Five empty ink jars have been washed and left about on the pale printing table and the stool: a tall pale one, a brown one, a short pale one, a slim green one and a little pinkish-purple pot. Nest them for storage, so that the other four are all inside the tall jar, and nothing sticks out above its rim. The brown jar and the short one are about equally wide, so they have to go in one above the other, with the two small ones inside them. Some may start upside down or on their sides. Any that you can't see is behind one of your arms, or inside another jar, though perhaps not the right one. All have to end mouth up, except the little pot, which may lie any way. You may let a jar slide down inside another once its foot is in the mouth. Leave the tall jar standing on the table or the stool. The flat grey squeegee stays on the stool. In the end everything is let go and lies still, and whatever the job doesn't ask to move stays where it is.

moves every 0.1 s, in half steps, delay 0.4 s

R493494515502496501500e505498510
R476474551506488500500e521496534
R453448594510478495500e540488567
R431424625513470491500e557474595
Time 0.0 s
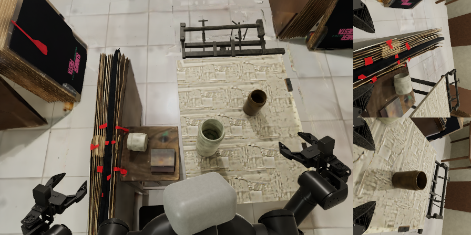C568 R615767338465557574590500543093e586762236 L397769299528558577594499467093e437750192

R421410637514464488500e569458611
R426406632510464482500e573440616
R441408618505470476500e575424613
R463416602502478471500e570412599
R488432580500486471500e562410577
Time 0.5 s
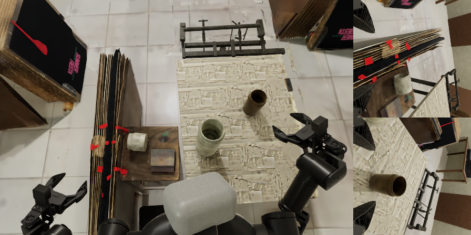C568 R605756358454553571582493557093e595757250 L397769299528558577594499467093e437750192

R511446560499492475500e552418556
R521462540498498480500e539434537
R518476524498500487500e523458522
R508492509e510482509
hold
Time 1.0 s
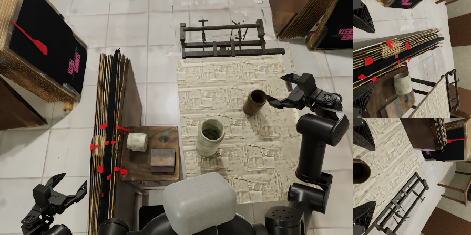C568 R595736384453561563565476572093e612739273 L397769299528558577594499467093e437750192

hold
hold
hold
R466490494504486493500e504494501
R380472470511452478500e514482502
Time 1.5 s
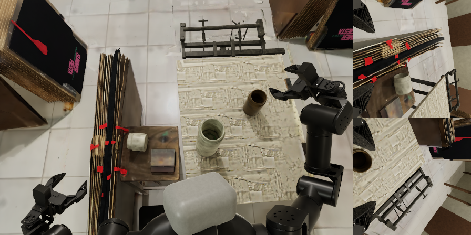C568 R598732388457566562562471573093e617731278 L397769299528558577594499467093e437750192

R290468422515416463500e523470501
R257490365515396458500e528464498
R289522340509402465500e526468495
R373530376503436476500e518478495
R452516444501474490500e507492496
R491502487
hold
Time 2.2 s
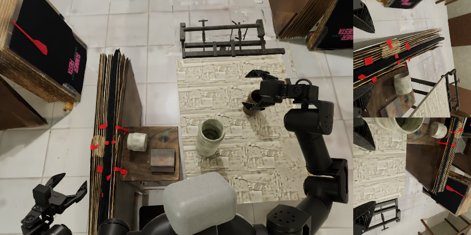C568 R556728368442573537501455589093e621726278 L397769299528558577594499467093e437750192

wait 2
L503502505e499500502
L511504518502504499500e498502506
L524508537506510500500e494506513
L540512554509514498500e492510519
L556516569512516495500e491512524
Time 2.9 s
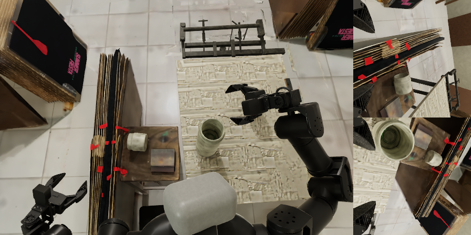C568 R545731357441577526480455587093e623723277 L397769299527558577594499467093e437751192

L573516583514520494500e489514528
L590518590516522494500e486514533
L605514595518524495500e485514537
L622514594519526491500e485514542
L637510592520528489500e485514543
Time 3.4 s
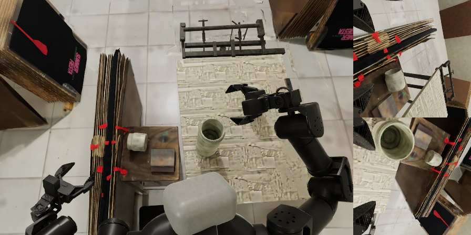C568 R545731357441577526480455587093e623723277 L406772311536552578591500458093e435752196

L650510583520528489500e484514545
L660508572520526489500e484512545
L667508557517526486500e485510543
L672508540515526486500e484508545
L668510524514524488500e487506542
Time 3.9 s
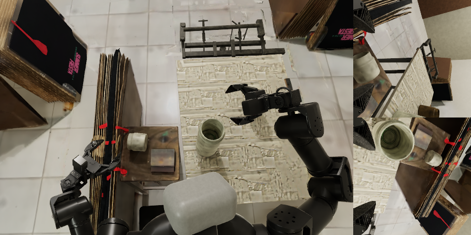C568 R545731357441577526480455587093e623723277 L435774335555535576580505440093e432756205

L663514508510522486500e488504540
L653516492508520486500e486502538
L640520478506518487500e485502535
L627526467503516489500e486500531
L612528461501514490500e489500530
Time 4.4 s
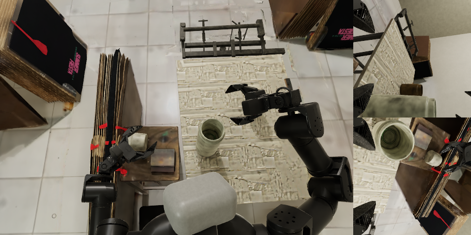C568 R545731357441577526480455587093e623723277 L476775347572516567567508426093e428758216

L595530456500514492500e490498526
L579530455498512491500e489498524
L561530458498508493500e490496520
L550530461497506497500e491496516
L538524465497506497500e492498512
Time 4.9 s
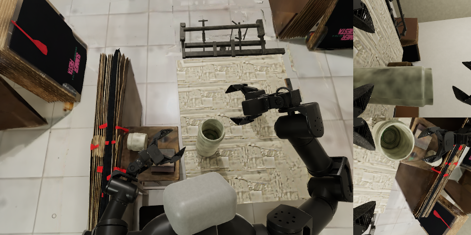C568 R545731357441577526480455587093e623723277 L507779341581504558558505419093e425758224

L525516474e495498509
L512512487e496498505
L506506495e497500503
hold
hold
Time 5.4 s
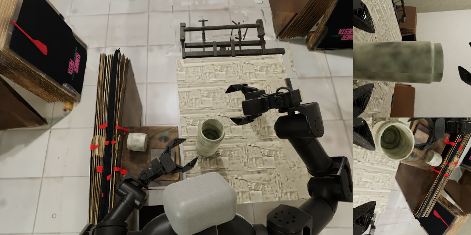C568 R545731357441577526480455587093e623723277 L520785332585500553553501415093e423758228

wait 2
R503510511496504505500e490516497
R512542535487514523500e466556490
R534600554470530543500e437604468
R560674543455542553500e414628440
R572730505444548554500e405626415
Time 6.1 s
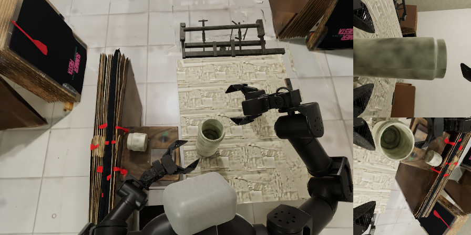C568 R546731357441576526480455587093e621726276 L522786330585500553553500415093e422758229

R565738463442544547500e413598409
R542674452457530531500e441560432
R518576474482514511500e474524467
R504514495
hold
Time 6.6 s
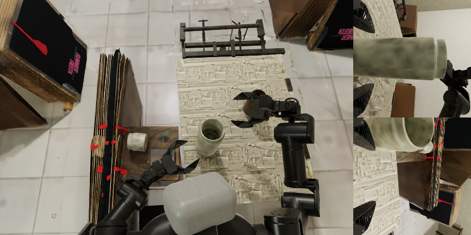C568 R557767364423558525520485597093e606748266 L522786330585500553553500415093e422758229

hold
hold
L527504521e522510517
L583504557e567528554
L604494563e581528562
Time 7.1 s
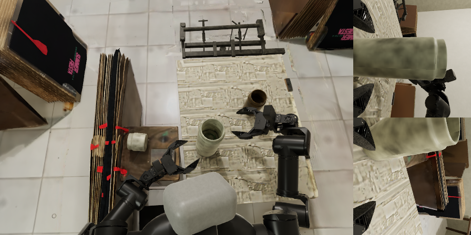C568 R561783359420555525530500595093e599754258 L522786330585500553553500415093e423758230

L563486534e547514537
L516498509
L502504501
hold
hold
hold
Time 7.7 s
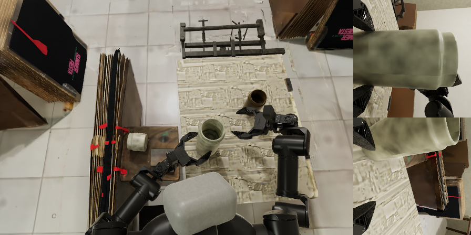C568 R561783359420555525530500595093e599755258 L536786340585500553553500415093e434762238

R471514500e487508496
R415540497e459520490
R396546491e452522487
R438524490e473512492
R486504498
R496500499
R497500497
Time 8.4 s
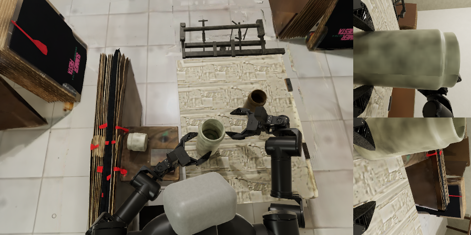C568 R551788360421555526531499595093e595756257 L536787340585500553553500415093e434762238

R497500497
R496500499
R496500499
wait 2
R495500496 L500500500500500500460
R491500495 L500500500500500500460
R491500495 L500500500500500500460
R491500495e507498496
R499484489e519496491 L508484494503500503490
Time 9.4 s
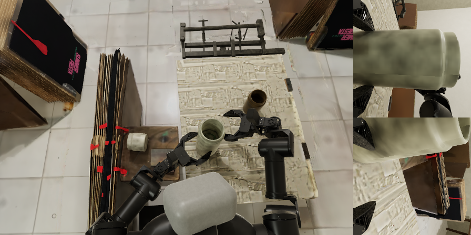C568 R547789359421555526531500595093e592758257 L536787340585500553553500415093e434762238

R508470481 L517470486507500504490
R513464477 L523460478518502510490
R519464479 L530454476529502513490
R510478486 L522466482549502525490
R502490494e516494494 L514476490565504534490
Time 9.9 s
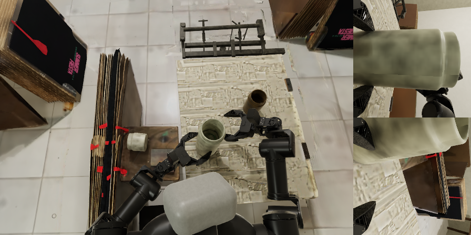C568 R547788358421555526531500595093e594757256 L536786340585502553553503415093e433762238

R497496497e516494496 L510482495575504542490
R495498496 L510484495580504545490
R492496498 L508484494582504548490
R492496498 L508484494584504548490
L504476501579502543490
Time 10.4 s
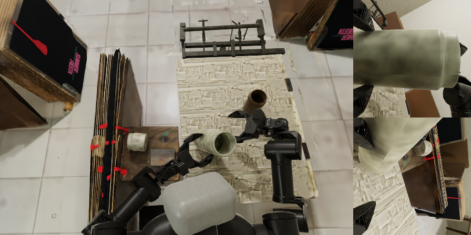C568 R551783355421555526531500595093e598756253 L539782337584502554546550426093e430760239

L504476501574502539490
R510500495 L512478493549502525490
R516502490 L519480487526502510490
R519504485 L522482484519502506490
R519504487e519494485 L521484487517502505490
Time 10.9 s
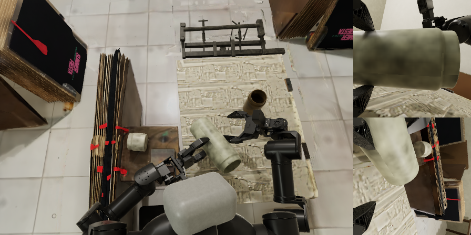C568 R550783354420555525530500595093e599756253 L540783336584503554507599485093e425758244

R516504488e519492487 L518482489516500503490
R516506490 L517482491514500502490
R513506491 L516482490514500502490
R513504491 L516484490514502502490
R511504491 L516484490510502501490
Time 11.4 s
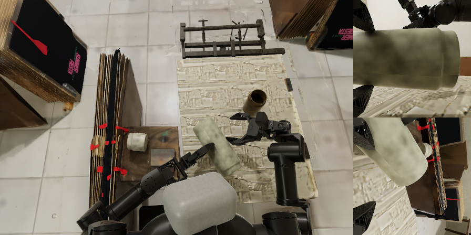C568 R553783352420554526530500595093e601756250 L543783334584503554492599508093e425758245

R511504493 L515484492510500501490
R508502494 L509482497508500500490
R508502494 L510482495508500500490
R508502494 L510482495510502501490
R508504494 L510484495510502501490
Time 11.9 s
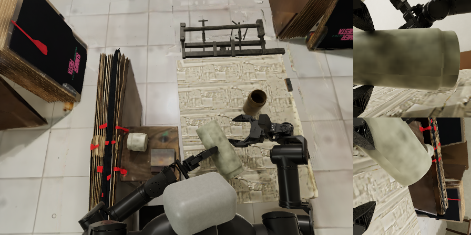C568 R555784350420555526530500595093e602755248 L546784331584502553486597518093e426758244

R508504494e515494492 L509484497510500501490
R508504494e515492492 L509482498511500499490
R509504492 L511484497510500501490
R508504494 L509486497510500501490
R506502495 L509484498509500498490
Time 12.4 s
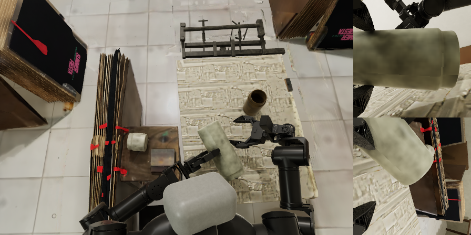C568 R557784349420554526530500595093e603755247 L547784330585503553482595524093e427758244

R506502495 L509484497510502501490
R506504494 L509484497511502503490
R506504494 L509484497513500504490
R506502494 L509484497514500502490
R506502495 L509482498518500503490
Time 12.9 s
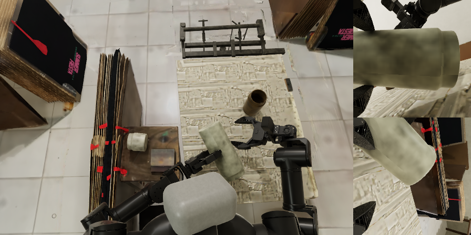C568 R558784348420555526531499595093e605754246 L548784329584502554478592531093e427759244

R503502497 L506484500521502506490
L504484499519502508490
L504484501517500507490
L504486501510500503490
R497504497 L502490501
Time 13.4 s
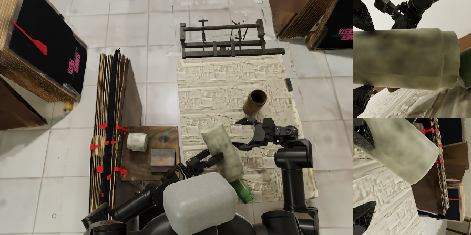C568 R559784347420555526531499595093e605754245 L550784328584502554471586542093e428759244

R497504497 L502492501
R497504497 L502492501
R497504497 L502492501
R497504497 L502492501
R497504497 L502492501
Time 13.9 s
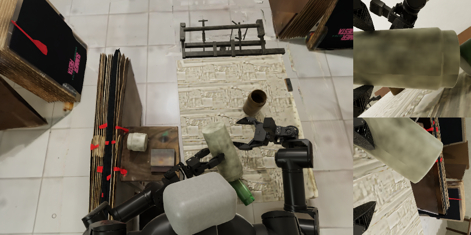C568 R560784347421555526531499595093e605754245 L550783328584501554468581549093e427759245

R497504497 L502492501
R490498505 L495488511499500498490
R485494514 L490484520495500494490
R481490521 L486478525494500492490
R483490522 L486474525496500493490
R483494522 L486476527494500492490
R482496524 L485478529493500489490
R482498526 L484480531493500489490
R482500526 L482480530492500491490
R482498524 L482480530492500491490
